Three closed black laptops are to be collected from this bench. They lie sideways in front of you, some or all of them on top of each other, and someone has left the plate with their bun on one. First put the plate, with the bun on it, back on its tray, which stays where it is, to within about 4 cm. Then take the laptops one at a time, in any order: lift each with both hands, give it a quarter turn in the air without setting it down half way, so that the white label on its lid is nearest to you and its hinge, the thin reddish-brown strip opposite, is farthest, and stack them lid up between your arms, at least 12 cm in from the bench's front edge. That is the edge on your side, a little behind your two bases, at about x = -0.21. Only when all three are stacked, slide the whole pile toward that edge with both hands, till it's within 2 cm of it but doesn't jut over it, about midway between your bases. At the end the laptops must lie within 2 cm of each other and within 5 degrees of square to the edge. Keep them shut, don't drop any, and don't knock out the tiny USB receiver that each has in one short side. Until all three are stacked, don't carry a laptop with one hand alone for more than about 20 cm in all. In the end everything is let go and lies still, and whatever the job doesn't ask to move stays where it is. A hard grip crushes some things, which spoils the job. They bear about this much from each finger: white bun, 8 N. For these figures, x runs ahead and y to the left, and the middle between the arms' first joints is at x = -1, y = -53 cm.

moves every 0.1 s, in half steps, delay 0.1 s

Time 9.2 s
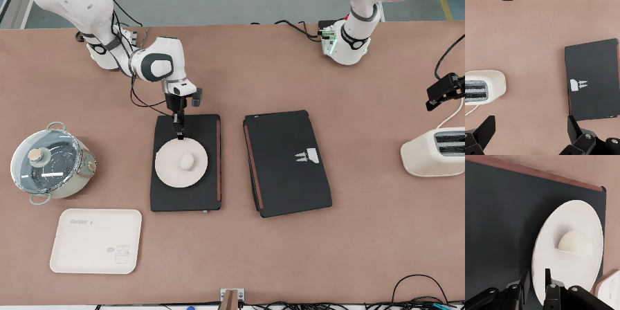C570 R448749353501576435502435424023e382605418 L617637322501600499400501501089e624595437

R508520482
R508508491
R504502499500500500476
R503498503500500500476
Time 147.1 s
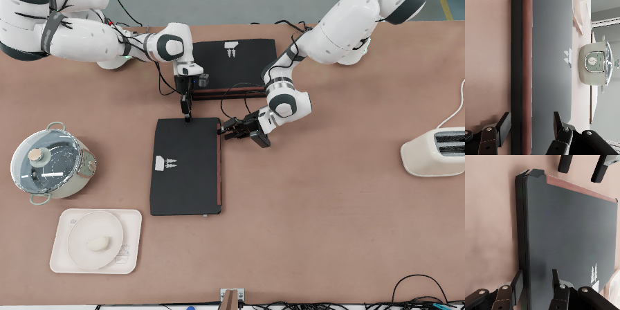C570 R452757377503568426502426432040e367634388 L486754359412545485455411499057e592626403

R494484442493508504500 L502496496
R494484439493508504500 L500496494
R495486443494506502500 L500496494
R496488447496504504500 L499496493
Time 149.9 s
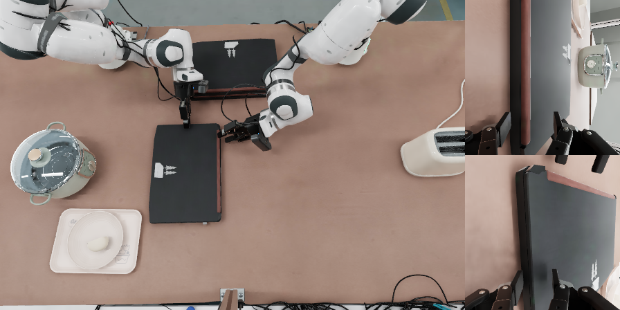C570 R452759371501567426501426433040e366634388 L486753355412545485455411499057e592626403

R505508509506500500500 L499504499
R501506507
R501506507
R501506507
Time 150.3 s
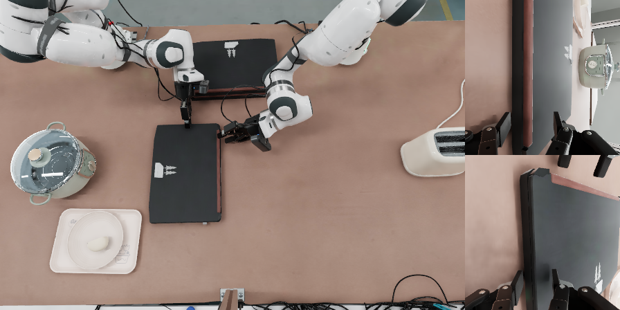C570 R452759371501568427501427432040e365635387 L486754355412545485455411499057e592627402

R501506507
R501506507
R501506507
R500506506
R500506506
R500506506
R500506506
R499500501 L500498497
R498494494 L499498493
R498492494 L499498493
R498492489 L498498489
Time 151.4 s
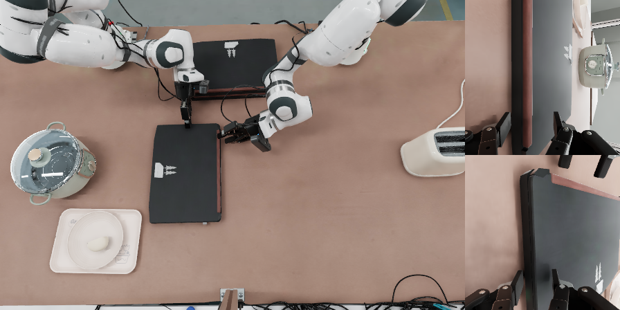C570 R452759371501569427501427431040e365636387 L486754355412545485454411500057e592627402

R497492481 L499500487
R498492483 L501500489
R496494480 L501502489
R496496480 L501504486
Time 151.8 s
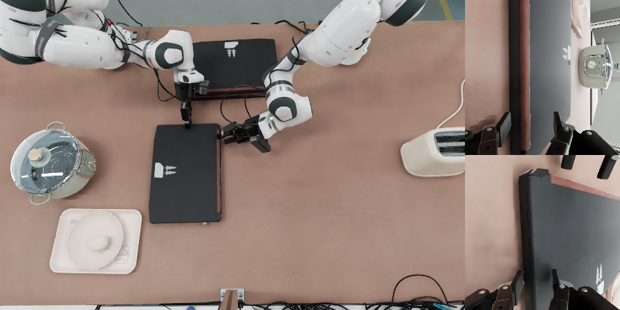C570 R453759370502570428501428430040e363637386 L486753354412545485454411500057e592627402

R496498480 L501504486
R495500483 L502504485
R494502484 L502506487
R494504484 L502506487
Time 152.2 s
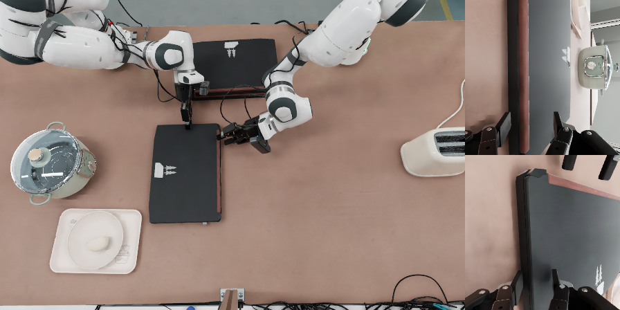C570 R453759370502570428501428430040e363637386 L486753352412545485454411500057e592627402

R494504484 L502506490
R494504487 L502506493
R494504487 L502506493
R494504487 L502506493
R494504487 L502506493
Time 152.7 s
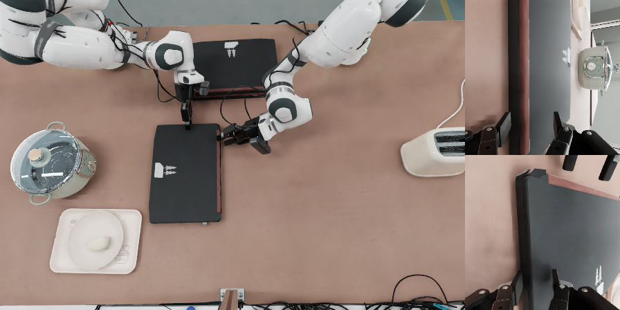C570 R453759370502570428501428430040e363637386 L486753352412545485454411500057e592627402

R494504487 L500504497
R494504487
R494504487
R494504487
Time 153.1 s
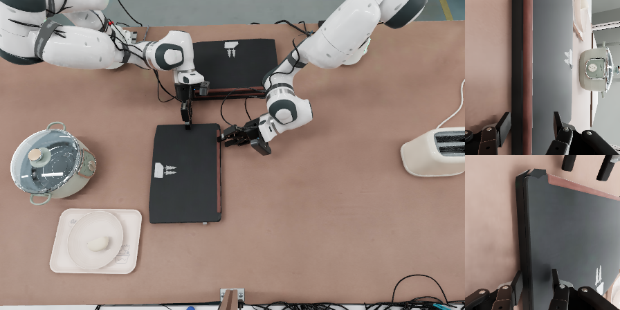C570 R453759370502570428501428430040e363637386 L486754351412545484454411499057e592628401

R494504487 L499496501
R494504487
R494504487
R494504487
R494504487
R494504487
R495504488
R498504491
R496504493499500501460 L499500501
R498504494499500501460
R498500494499500501461
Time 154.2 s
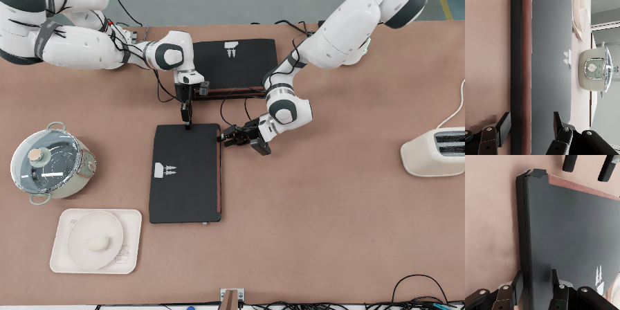C570 R453759370502570428501428430035e363637386 L486754351412545484455411499057e592628401

R495492488496500501468 L499502501
R495488488496500501468 L497502503
R495482488496500501468 L496502501
R495478488 L496504501
R495472488 L496504498
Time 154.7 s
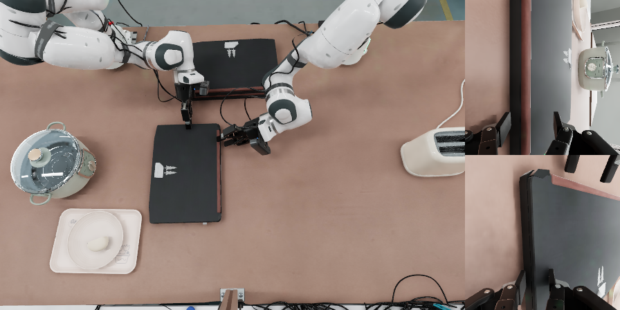C570 R453760370502570429501429430032e363637386 L485754352412545485455411500057e592628401

R495466488 L497504497
R495462488 L499504496
R495458488 L499504496
R495454488 L498504494
R495454488 L499504496
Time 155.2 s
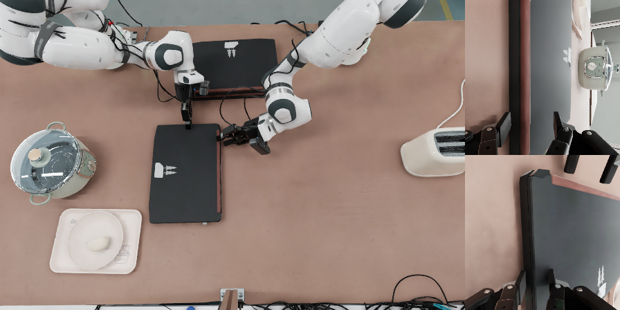C570 R453760370502570429501429430032e363637386 L485754352412545485455411500057e592628401

R495454488 L497504497
R495454488493502501490 L499504499
R495454488493502501490 L499504499
R495456488493500501490 L500504497
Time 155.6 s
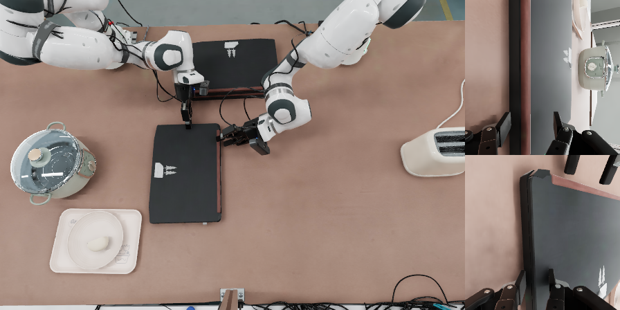C570 R453759370502572430501430428032e361637386 L485754352412545485455411500057e591628401

R495462488492500499490
R495470488490500501490
R495476488490500501490
R495482488490500501490
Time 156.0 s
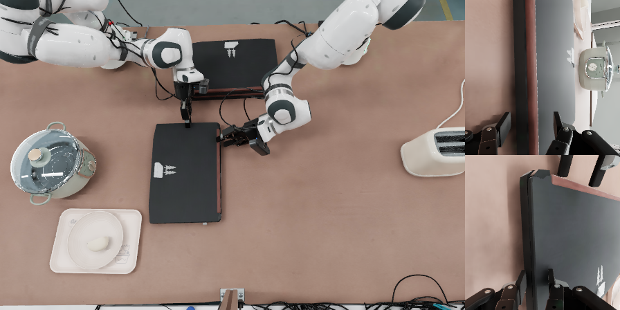C570 R453756370502572430501430428031e360635387 L485755351412545485455411499057e591628401

R495486488493500501490
R498492489494502500490
R502494490
R505498490
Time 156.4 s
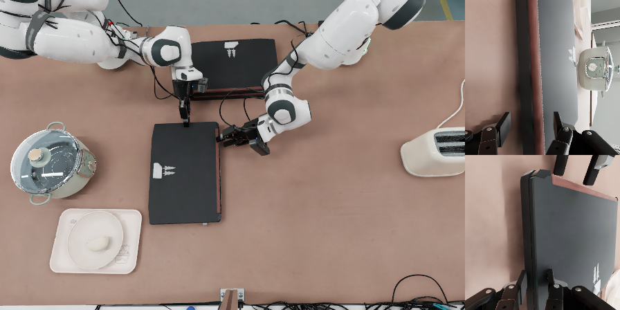C570 R452754370502570428502428430029e361633388 L485755351412545485455411499057e591629401

R506500492
R505500490
R505502490
R505502490
R505502490
R503502492
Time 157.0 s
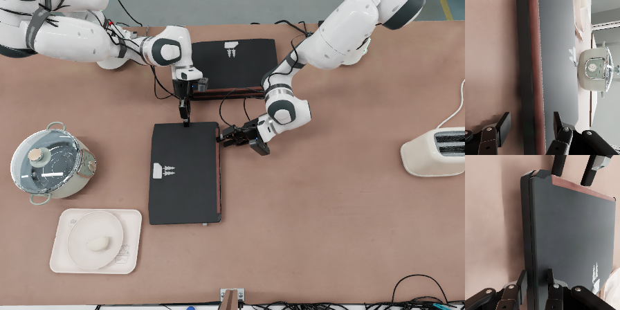C570 R452754370502569428502428431029e361632389 L485755351412545485455411499057e591629401

R503502495
R500502497
hold
R499504501
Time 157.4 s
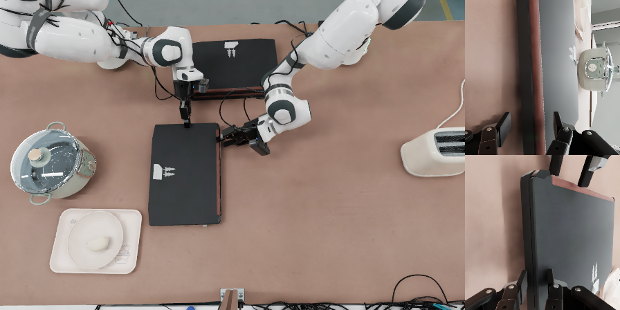C570 R452754369501569428501428431029e362632389 L485755351412545485455411499057e591629401

R499504501
R499504501
R499504501
R499504501
R499504501
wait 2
L494498500
L490498498
L480498496
L473500494
L466502492
L464506492
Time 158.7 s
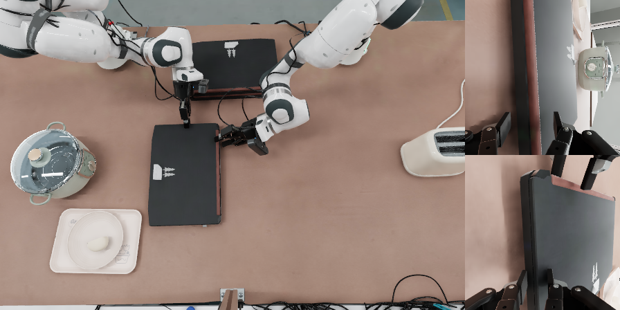C570 R452754368501569428501428431029e362632389 L482753351412545484454411501057e590629402

L465510491
L467514489
L477514489
R503500503 L475510490505496503500
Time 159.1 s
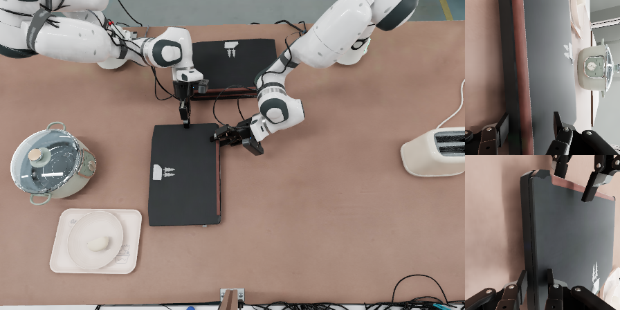C570 R452754368501569428501428431029e362632389 L479754351412546484454411502058e588630402

R503500503 L474508488505496503500
R503500503 L478506490
R503498503 L478504490
R503498503 L475502490
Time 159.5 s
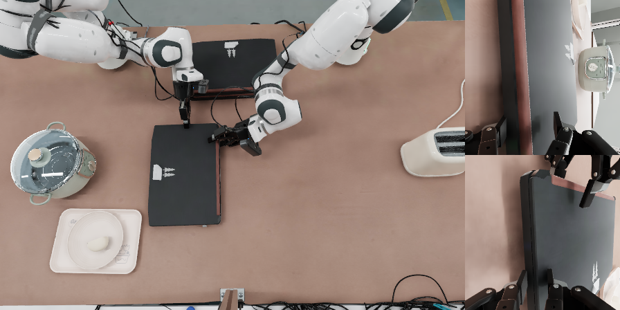C570 R452754368501569428501428431029e362633388 L477755350413546484454411501058e587632402

R503498503 L478500490
R504498504 L481498490
R504498504 L485500492504500504460
R504498504 L488502492504500504460
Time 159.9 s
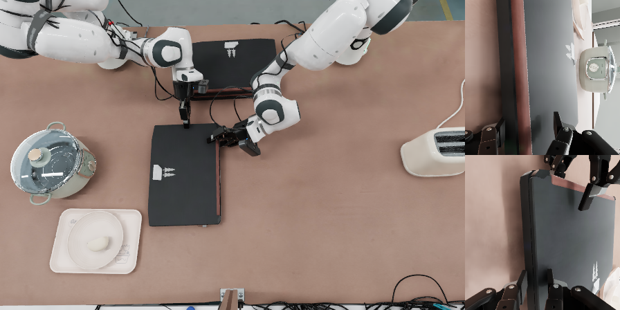C570 R452754368501569428501428431029e361633388 L476755350413546484453412500057e586632401

R504498504 L489502494504500504460
R505500506 L481492493504500507460
R505500506 L480490496502500506460
R505500506 L479490494502500506460
